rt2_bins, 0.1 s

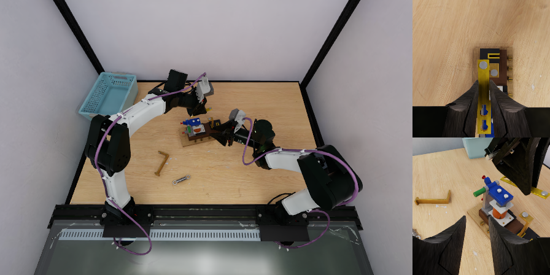R 297 -35 183, 39 92 0, 92 -39 -1, 30. L 414 3 172, 27 -79 -55, -96 -28 -6, 13. Camera -119 -3 849, 50 0 -86, 0 -100 0

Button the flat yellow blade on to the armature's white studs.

0 128 128 128 128 128 128 169 128 128 128 128 128 128 255
